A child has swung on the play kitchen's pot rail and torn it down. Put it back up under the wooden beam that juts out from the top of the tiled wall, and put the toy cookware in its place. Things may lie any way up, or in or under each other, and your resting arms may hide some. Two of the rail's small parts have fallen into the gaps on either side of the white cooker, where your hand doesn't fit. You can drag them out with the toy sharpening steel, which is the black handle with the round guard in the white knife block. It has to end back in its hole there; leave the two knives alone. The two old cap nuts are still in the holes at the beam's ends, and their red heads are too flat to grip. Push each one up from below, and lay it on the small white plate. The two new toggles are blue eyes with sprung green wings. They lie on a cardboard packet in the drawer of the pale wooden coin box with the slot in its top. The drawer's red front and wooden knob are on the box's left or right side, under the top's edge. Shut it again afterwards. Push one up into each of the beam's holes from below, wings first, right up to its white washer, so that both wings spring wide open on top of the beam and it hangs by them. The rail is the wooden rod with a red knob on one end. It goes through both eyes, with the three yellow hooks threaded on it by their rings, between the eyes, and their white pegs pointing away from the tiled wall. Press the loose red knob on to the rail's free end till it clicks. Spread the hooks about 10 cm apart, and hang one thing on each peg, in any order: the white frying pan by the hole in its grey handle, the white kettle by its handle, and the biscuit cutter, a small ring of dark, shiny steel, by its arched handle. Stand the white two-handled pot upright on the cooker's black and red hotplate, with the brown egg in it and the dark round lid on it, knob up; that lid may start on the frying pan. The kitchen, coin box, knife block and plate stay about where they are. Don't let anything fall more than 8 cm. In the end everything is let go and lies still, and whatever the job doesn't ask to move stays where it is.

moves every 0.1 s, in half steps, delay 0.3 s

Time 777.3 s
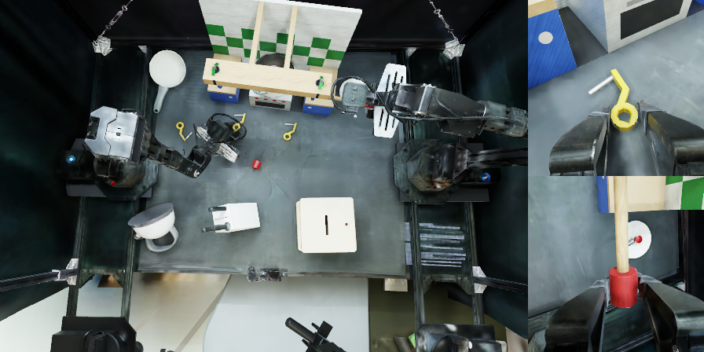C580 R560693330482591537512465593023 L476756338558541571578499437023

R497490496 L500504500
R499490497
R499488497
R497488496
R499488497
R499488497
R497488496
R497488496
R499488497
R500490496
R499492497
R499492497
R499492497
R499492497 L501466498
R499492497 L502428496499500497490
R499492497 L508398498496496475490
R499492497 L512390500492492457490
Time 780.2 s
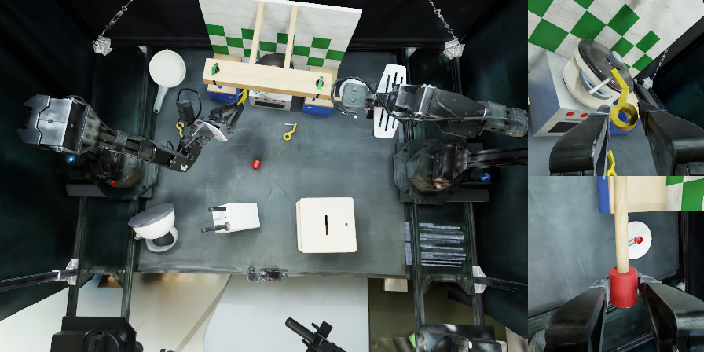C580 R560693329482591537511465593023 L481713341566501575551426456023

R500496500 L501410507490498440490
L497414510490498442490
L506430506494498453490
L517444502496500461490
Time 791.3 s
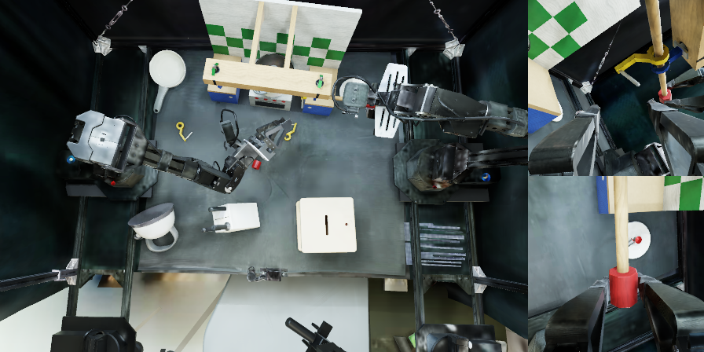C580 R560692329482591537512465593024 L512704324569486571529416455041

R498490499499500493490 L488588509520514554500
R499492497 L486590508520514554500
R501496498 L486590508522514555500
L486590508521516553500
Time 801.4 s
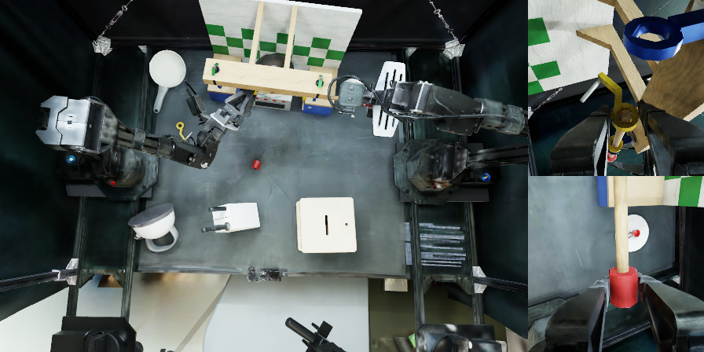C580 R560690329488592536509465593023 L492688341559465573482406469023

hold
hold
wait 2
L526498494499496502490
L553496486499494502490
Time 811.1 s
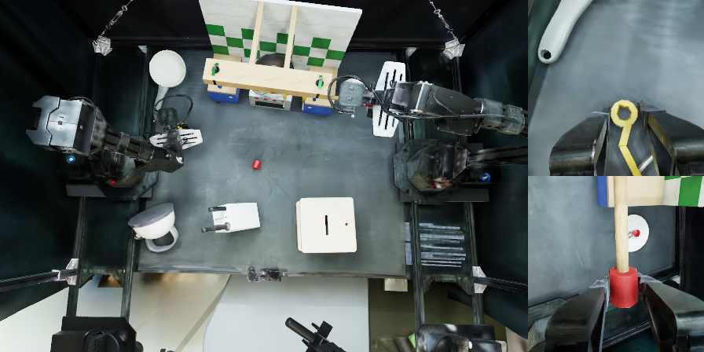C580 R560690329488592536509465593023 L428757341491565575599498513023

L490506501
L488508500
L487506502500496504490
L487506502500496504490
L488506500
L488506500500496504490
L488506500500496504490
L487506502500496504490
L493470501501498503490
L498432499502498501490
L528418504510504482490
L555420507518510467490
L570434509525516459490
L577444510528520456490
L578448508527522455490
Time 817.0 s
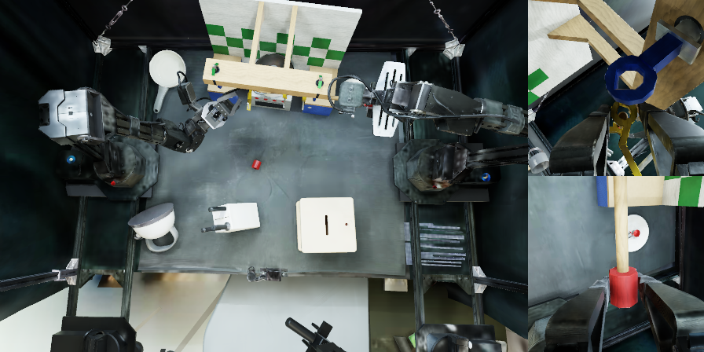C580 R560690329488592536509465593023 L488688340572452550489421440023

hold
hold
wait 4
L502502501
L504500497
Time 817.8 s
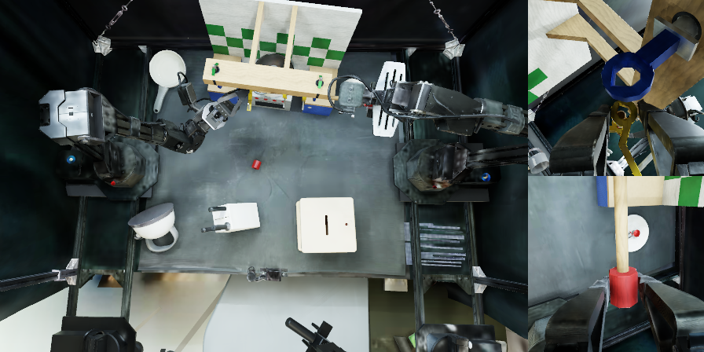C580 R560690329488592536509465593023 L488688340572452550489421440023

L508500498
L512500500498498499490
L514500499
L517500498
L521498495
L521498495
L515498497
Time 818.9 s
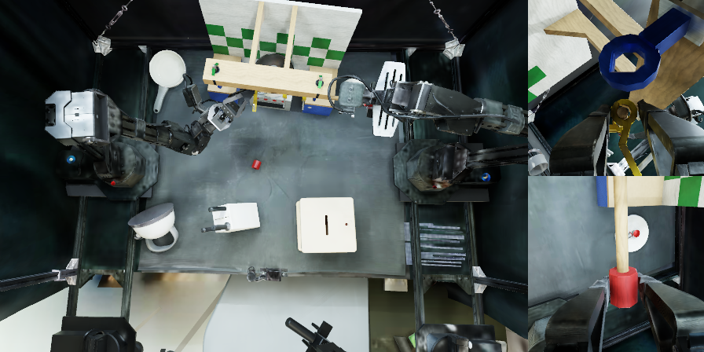C580 R560690329488592536509465593023 L492688339571452551489421440023

L504500500
L504498500
L504498500
L504500500
L504498500
L504500500
hold
L504498500
L504498500
L504498500
L518498496501504498490
L534496491501506494490
L539494492499508493490
L534494491499508493490
L521496495500506496490
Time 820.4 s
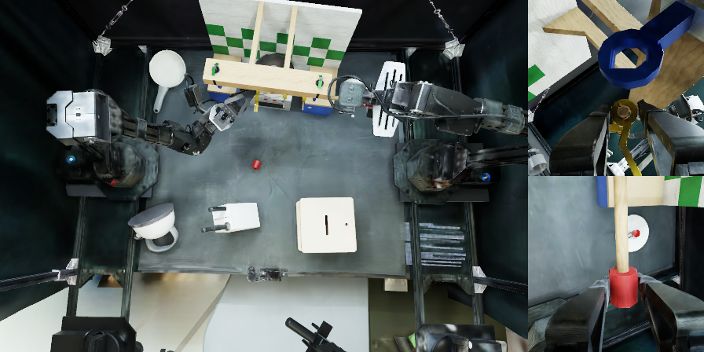C580 R560690329488592536509465593023 L493688339571451550488421440023

L513498498
L504496500499502497520
L502498501498502499520
L501498503498500499516
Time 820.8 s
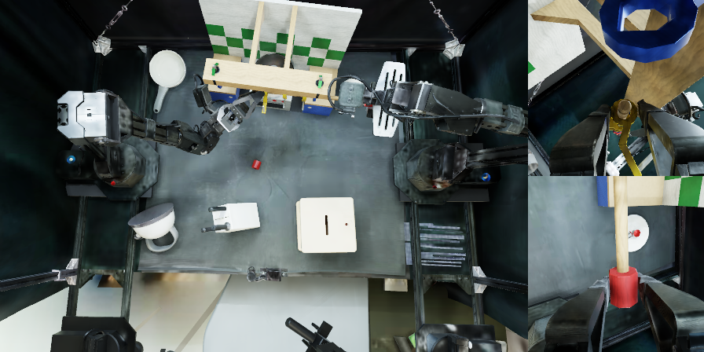C580 R560690329488592536509465593023 L498688338572449548485422440023

hold
hold
hold
hold
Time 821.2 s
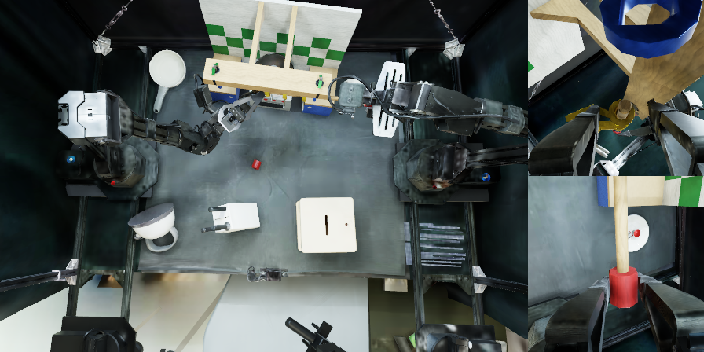C580 R560690329488592536509465593023 L498688338572449548485422440042

hold
hold
hold
hold
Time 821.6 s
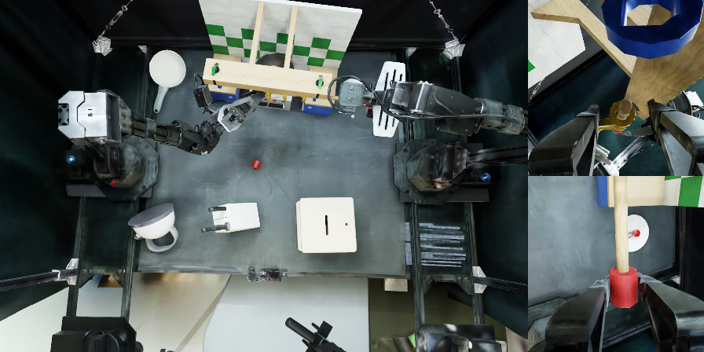C580 R560690329488592536509465593023 L498688338572450548485421440042

hold
L476518482
R501498498 L448542465501500503500
L448556453512502520500
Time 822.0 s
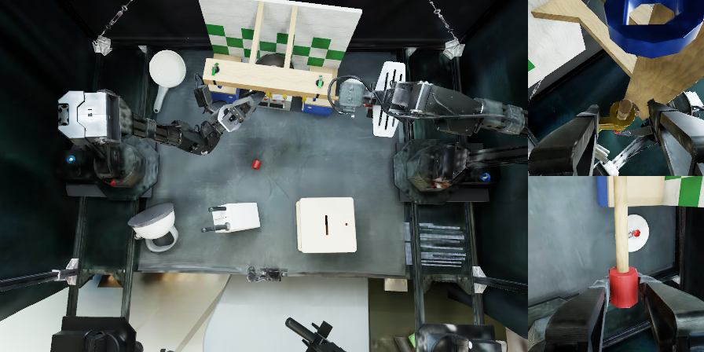C580 R560690329488592536509465593023 L498688338572450548485421440042

L460562453521502537500
L478556470529500548500
L492546477532500549500
R493508501517500498490 L503542479536502551500
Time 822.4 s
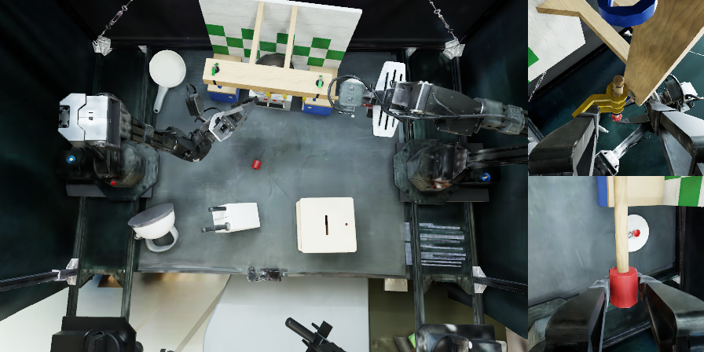C580 R560690329488592536509465593023 L492693332574451546488423438042

R483516502533500498490 L508544477536504551500
R478522502544496494490 L508544481538504551500
R478522502548496492490 L508542481539506549500
R483514507549498493490 L511538483539508546500
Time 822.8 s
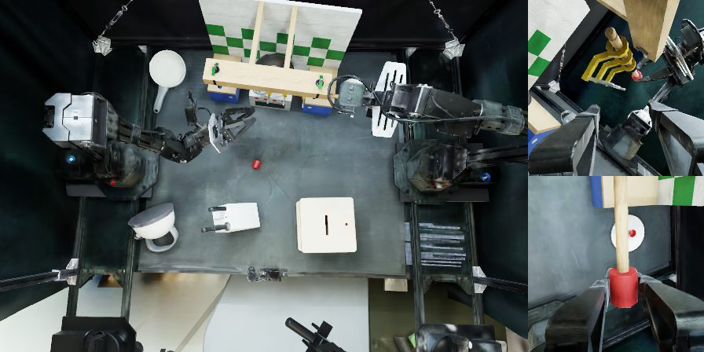C580 R560690330488590542511459591023 L492700326587466536508437423042

R482510508550500491490 L513538484540508544500
R482508508550500488490 L513536484541508543500
R483506507550500488490 L515532485541508543500
R483504507551500487490 L514532483541512541500
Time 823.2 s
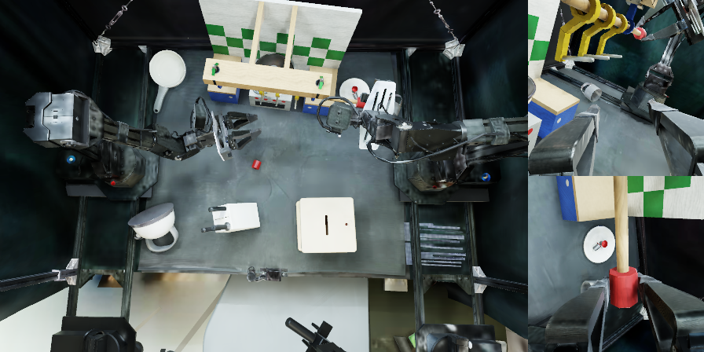C580 R555692330489575565509435576023 L495707322596485525518461410042

R483504507551500487490 L513530475541516541500
R483504507550498488490 L512530477541518541500
R483504507550500488490 L511532481540518540500
R483504507550500488490 L510528482541518538500
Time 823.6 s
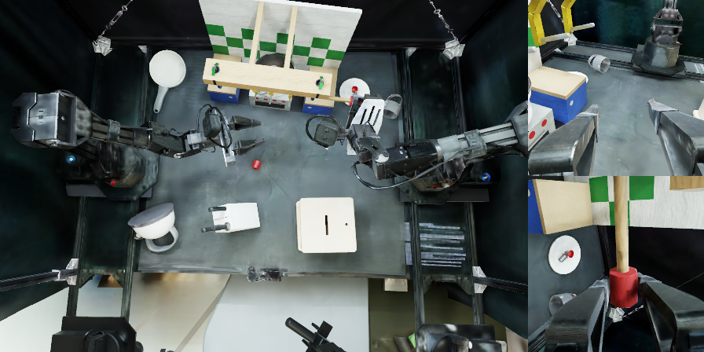C580 R551691332493553585506416553023 L497713318598506517518492402042

R485502506551500489490 L509528484538520539500
R488502509547502489490 L506526481538522539500
R492502511542502489490 L504526484536522538500
R495502509533502490490 L504528484534526537500
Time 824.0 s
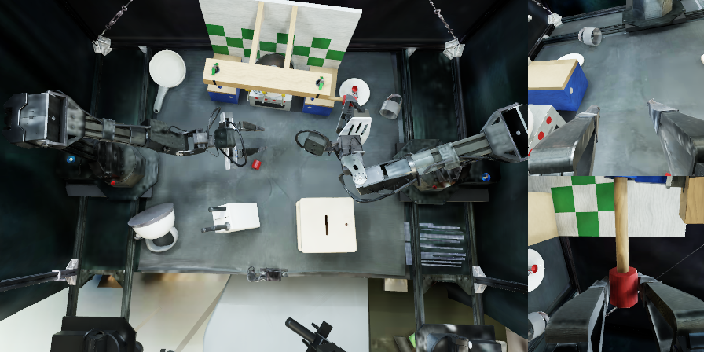C580 R547690333495526596502404526023 L499719314596527510504521402042

R500502509525502491490 L504532484534528539500
R502504508515502494490 L502530488534530539500
R505504507507502495490 L500528487531530540500
R505504503504500497490 L498530487529532539500
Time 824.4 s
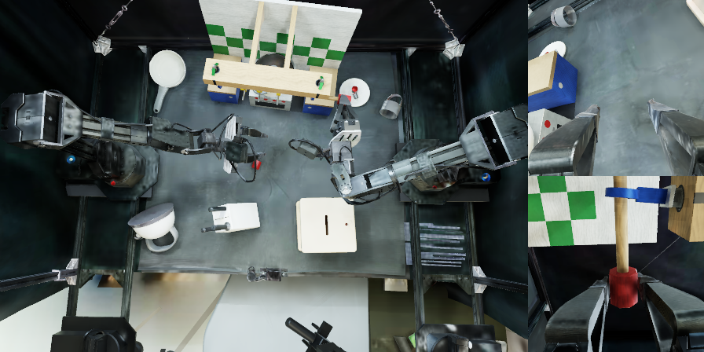C580 R545689333495504600498400504023 L499725311588548504481542411042

R501502498 L498530487530534537500
L498528487528536536500
R504502502 L498526487526538537500
R504502502 L495526488524540536500
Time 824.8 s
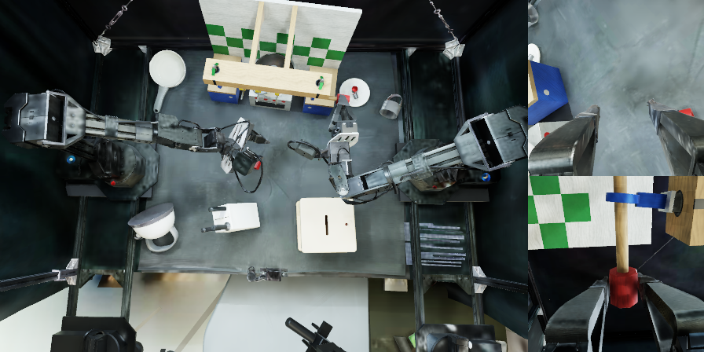C580 R544689334495500600498400500023 L498730309574567499453551428042

R504502502 L494524490521540537500
R504502502 L494524490519540536500
R504502502 L491524491518542535500
R504502502 L491524491518544535500
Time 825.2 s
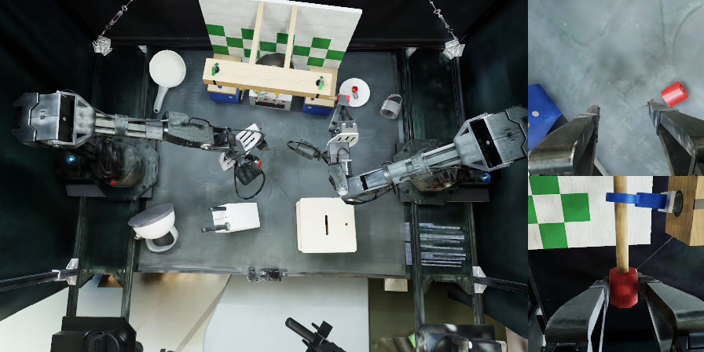C580 R544689333495500600498400500023 L497734307557582495426548453042

R504502502 L491522491516544534500
R504502502 L491522491516544534500
R504502502 L490522492514546533500
R505502503 L489520494514544533500
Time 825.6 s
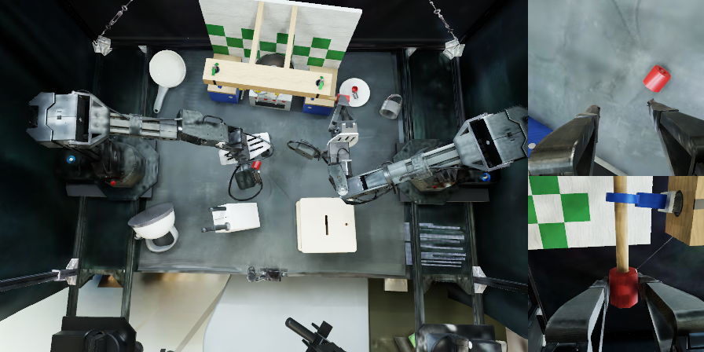C580 R544689333495500600498400500023 L494739305533594493406532486042

R504502502 L489522494512542532500
R504502502 L490518492510538528500
R504502502 L491514495510532524500
R504502502 L493510496507524517500
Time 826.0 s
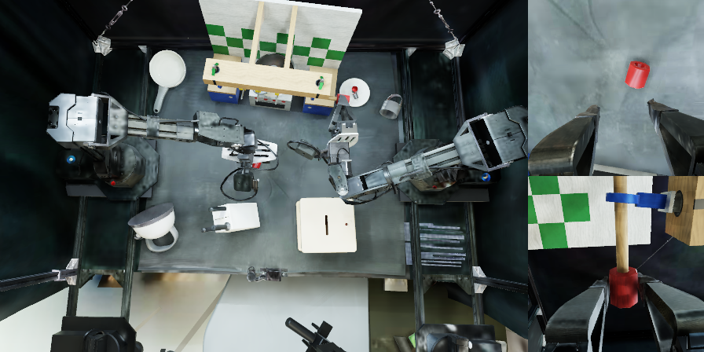C580 R544689333495500600498400500023 L492742305512599495402513516042

R504502502 L495508497506520515500
R504502502 L499504497502510508500
R504502502 L499502497500504504500
R505502503
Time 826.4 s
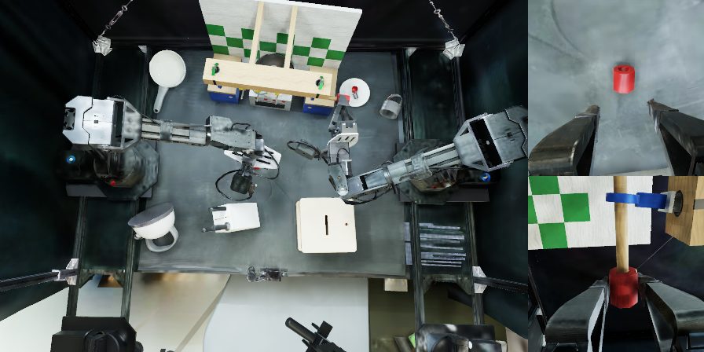C580 R544689333495500600498400500023 L490744304501600499405501532042

R504502502
R504502502
R505502503 L499504497
R504502502
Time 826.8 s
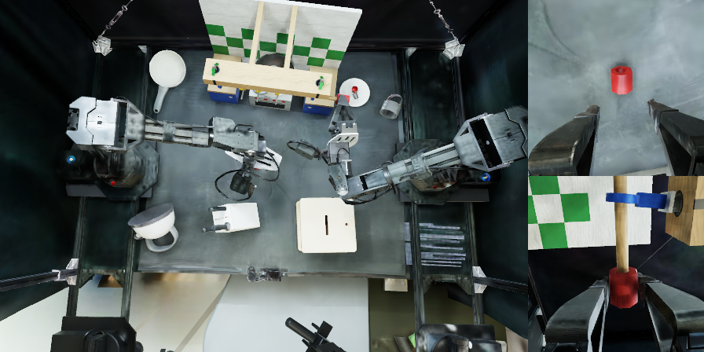C580 R544689333495500600498400500023 L490744304499600500406499535042

R504502502
R504502502
R505502503
R504502502
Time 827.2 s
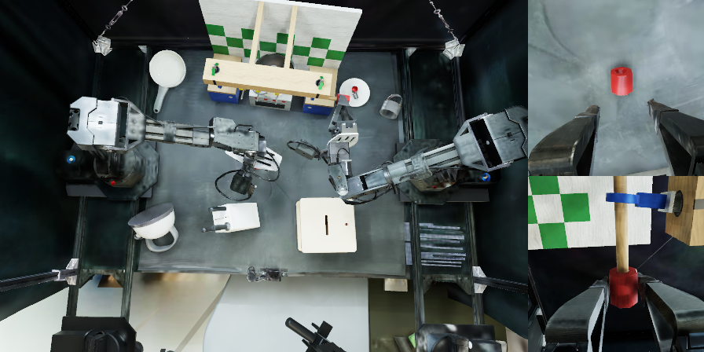C580 R544689333495500600498400500023 L490745304498600499406499535042

R504502502
R504502502
R504502502 L495530497
R504502502 L489560494500502504500
R504502502 L487570495
R504502502 L487564495
R504502502 L488550498
R504502502 L489542499
R504502502 L489528499
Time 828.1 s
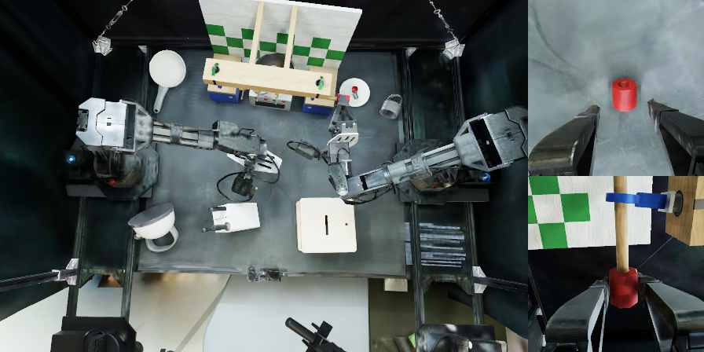C580 R544689333495500600498400500024 L490754304498600499406498535042

R504502502 L489516499
L493506501500500500460
L495502502500500500460
L495500502500500500472
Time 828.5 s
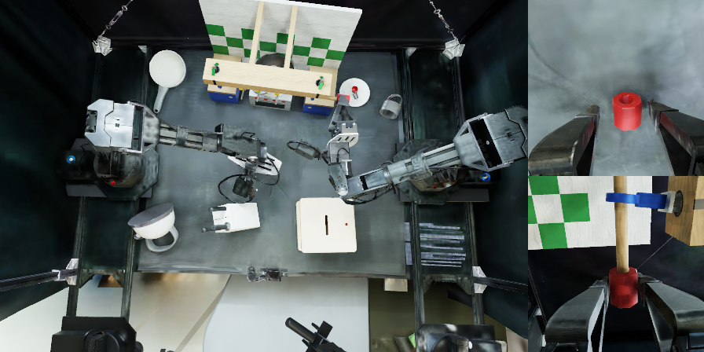C580 R544689334495499600497400499024 L490758304498600499406498535042

L492502502502500501478
L492502502502500501478
L492502502500500500478
L493500501
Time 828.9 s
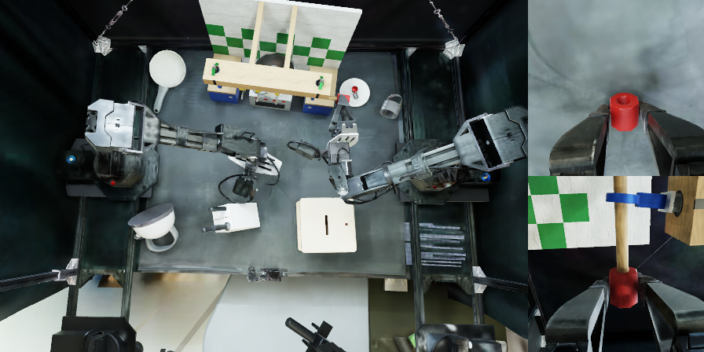C580 R544689334495499600497400499024 L490758304498600499407499536023

L492500502
L490500501
L490502501
L490500501
L490500501
L490500501
L490502501
L490500501
L494462499
L498422499502500496490
L492404507512488486490
L485406515521476478490
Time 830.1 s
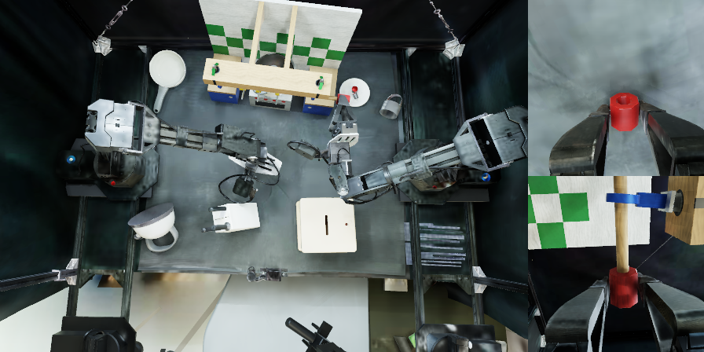C580 R544689334495499600497400499024 L490758304498600499407499536023

L476422519527470471490
L470436525531468469490
L470442527530468466490
L470444529529470463490
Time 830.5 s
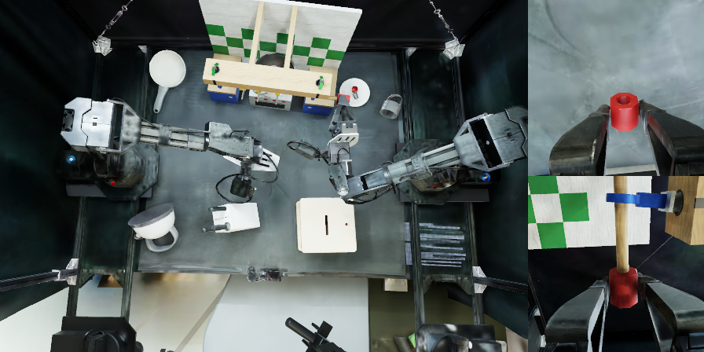C580 R544689334495499600497400499024 L489742306508599510403505524023

L469444531529470463490
L469444531528470461490
L468446533529472459490
L469446531527474458490
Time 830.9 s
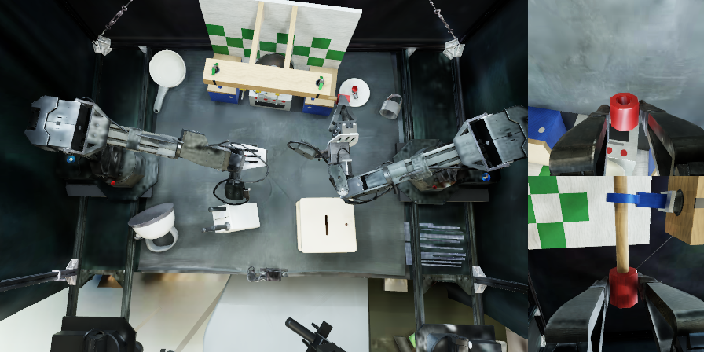C580 R544689334495499600497400499024 L485734310522594527402521506023

L468444533527474458490
L468446533527476458490
L467446535527476455490
L467448535528478454490
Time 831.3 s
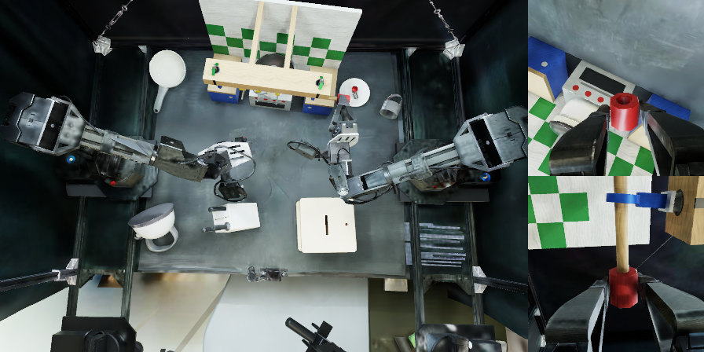C580 R544689334495499600497400499024 L481724315537580547411546493023

L466446534526480453490
L467446532526480453490
L467448532527482451490
L467450532527482451490
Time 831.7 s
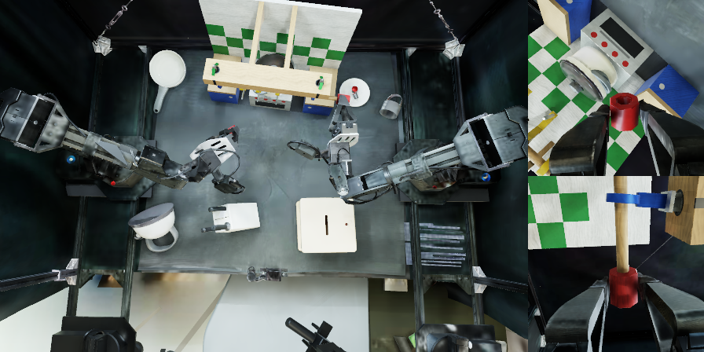C580 R544689334495499600497400499024 L476713321549557566433573488023

L466448529527484451490
L466446529528486449490
L465450531527488451490
L467456532528488454490
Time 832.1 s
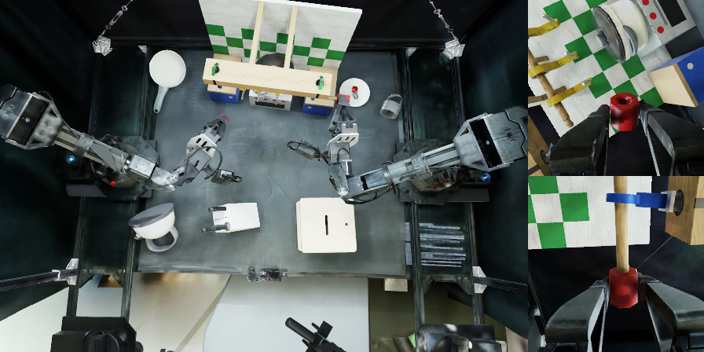C580 R544689334495499600497400499024 L471704326553534578456590491023

L472462526524490461490
L476468523521492466490
L480478521516494475490
L483484518515496481490
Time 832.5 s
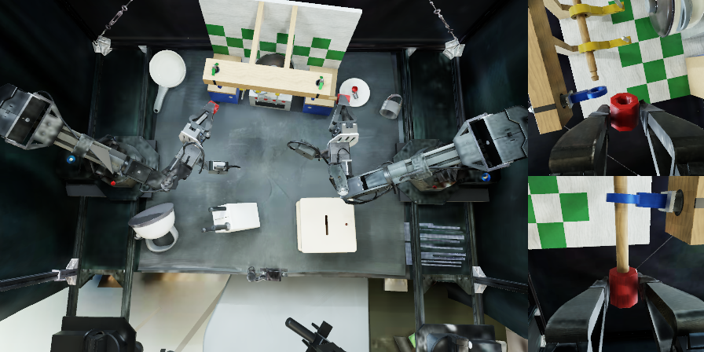C580 R544689334495499600497400499024 L466695331552507585486599500023

L492490510510498490490
L499494502504500493490
hold
hold
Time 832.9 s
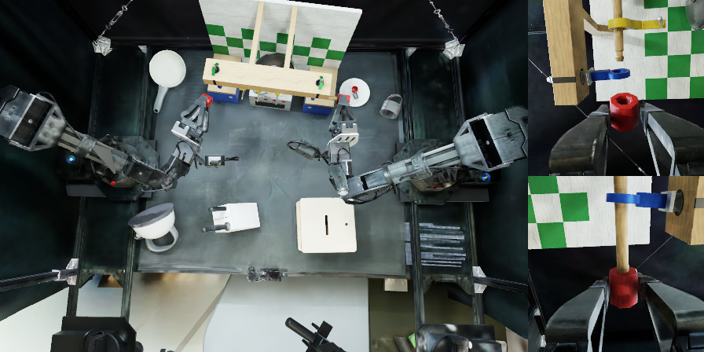C580 R544689334495499600497400499024 L463690334549493587502600507023

hold
hold
hold
hold
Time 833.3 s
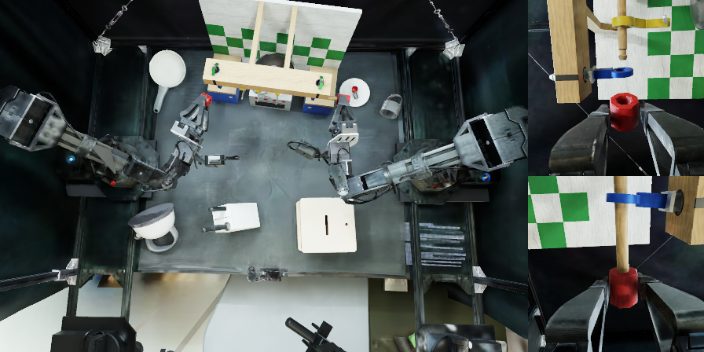C580 R544689334495499600497400499024 L462690334549492587503600508023

hold
hold
L498502504
R492498502499498502490 L498502504
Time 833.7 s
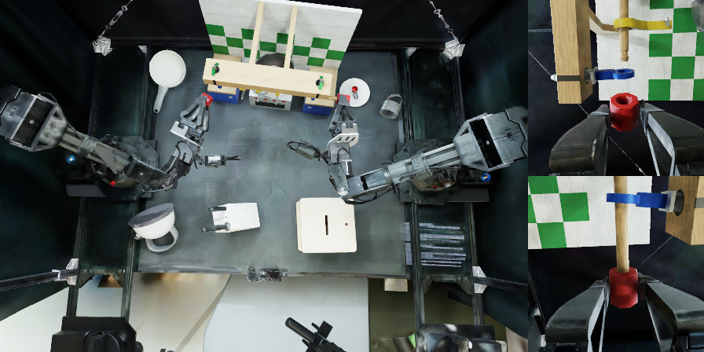C580 R544689334495499600497400499023 L463690334550491586504600508023

R485498506
R485496506
R488496505
R488496505
R485496506
R483496507
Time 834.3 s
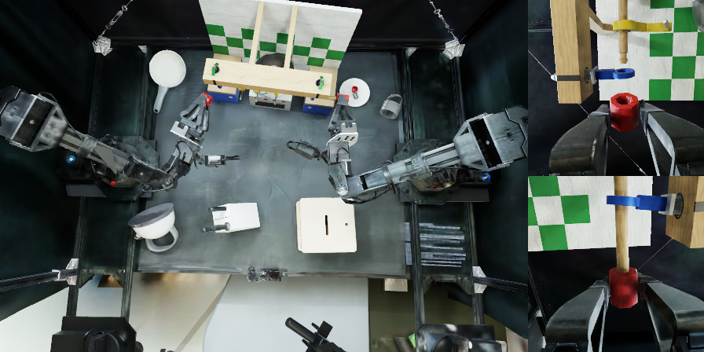C580 R543689334495500600498400500023 L463690334549490586504600509023

R481496506
R481496506
R481494506
R478494506
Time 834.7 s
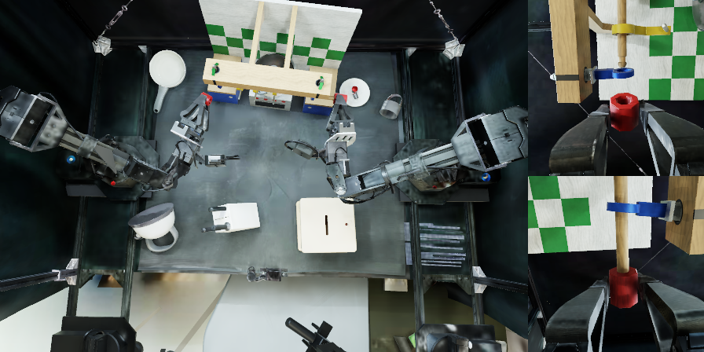C580 R542689334495500600498400500023 L463690334549491586504600509023

R476494507
R479494505
R485496506
R492498502
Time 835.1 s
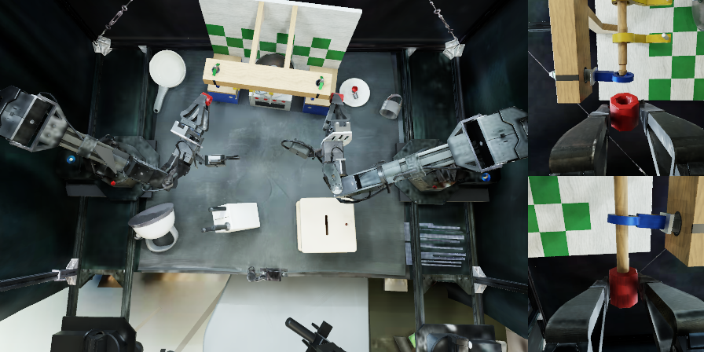C580 R540689334495500600497400500023 L463690334549491586504600509023

R496498500502498501490
R496498500
R494498499
R494498499
R495498502
R494498499
R494498499
R495498502
R494498499
R494498499
R494498499
R495498502
R495498502
R494498499
R482498504 L484498521500484500490
R469496506 L468496542498468499490
R459494507 L459494555496458498490
R458494509 L456494556496456498490
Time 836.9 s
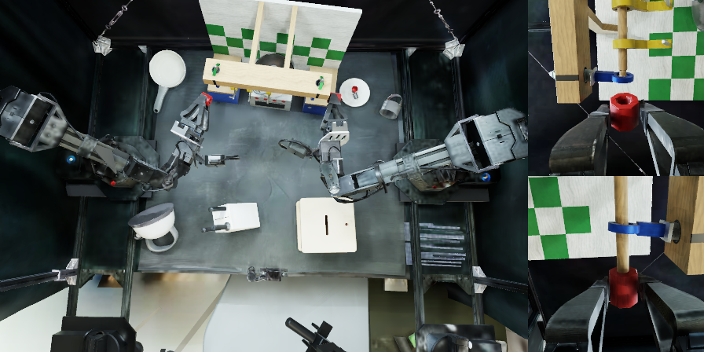C580 R539689335495499600497400499023 L462690334549491587504600509023

R471494507 L473494545498464499490
R482496504 L491494534498472499490
R490498501 L514494517499484497490
R494502499 L528494506498494499490
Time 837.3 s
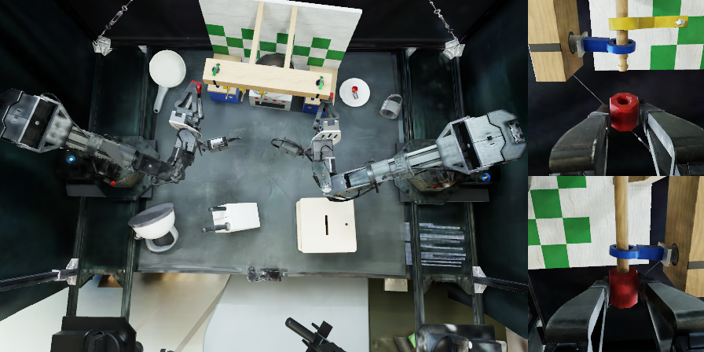C580 R534689335495499600497400499023 L455690343528491596502600509023

R494500499 L522496501
R494500499 L513494500
R494500499 L504496500
R494500499 L502496501502498501490
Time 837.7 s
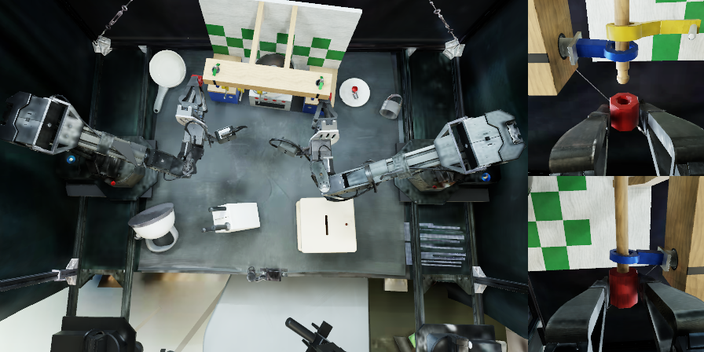C580 R533689335495499600497400499023 L457690347519491598502600508023

R494500499 L503496499
R494500499 L500496500
R494500499 L500496500
R494500499 L503496499
R496498500 L502496501
